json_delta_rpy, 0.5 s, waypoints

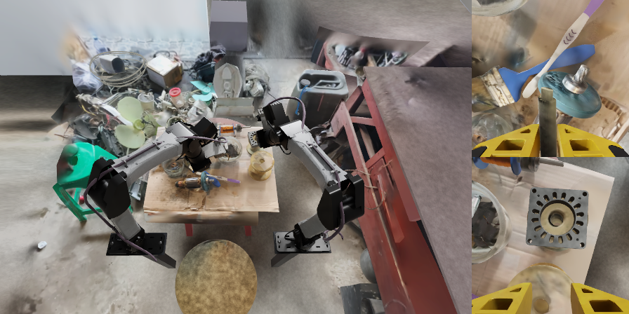R 352 -171 196, 50 16 -85, 30 -95 0, 23. L 263 67 149, 14 -13 -98, -90 -44 -7, 9. Camera -184 -35 988, 50 -3 -87, -1 -100 2

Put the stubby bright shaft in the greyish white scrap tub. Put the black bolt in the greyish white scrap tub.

{"right": {"position": {"x": -28.0, "y": -74.6, "z": 22.2}, "rotation": {"roll": -0.3, "pitch": 2.1, "yaw": -4.3}, "grip": 0.25}, "left": {"position": {"x": 59.6, "y": -64.1, "z": -9.5}, "rotation": {"roll": 0.6, "pitch": 0.7, "yaw": 0.6}, "grip": 0.00}}
